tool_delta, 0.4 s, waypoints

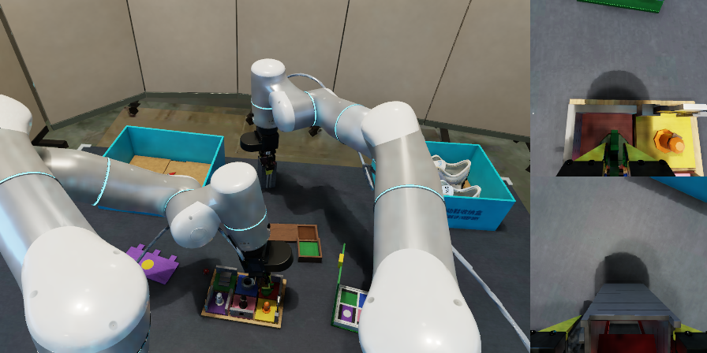R 36 824 991, 0 100 0, -27 0 96, 61. L 32 861 541, 26 96 -4, -15 -1 -99, 14. Camera 911, 2 66 75, 100 -4 0

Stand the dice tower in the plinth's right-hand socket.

R500500491500499499492 L501500491500500500501
